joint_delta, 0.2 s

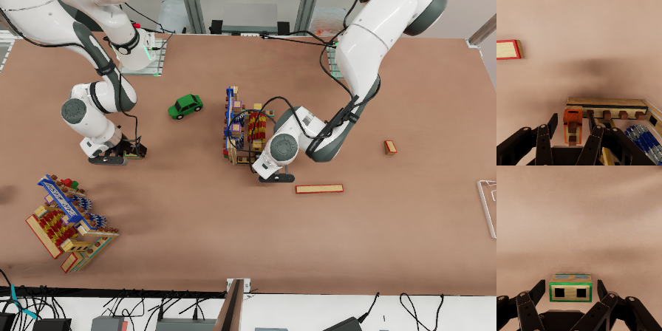R joints 5 21 2 -137 -2 158 10, 493 -457 27, 0 0 -100, -3 -100 0, 87. L joints -23 46 -15 -84 3 116 -38, 514 118 59, -25 2 -97, -1 -100 -2, 58. Camera 839 24 935, -32 0 -95, -1 100 0

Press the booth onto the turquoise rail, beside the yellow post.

R500498500496500499500501 L500500500500500500500501
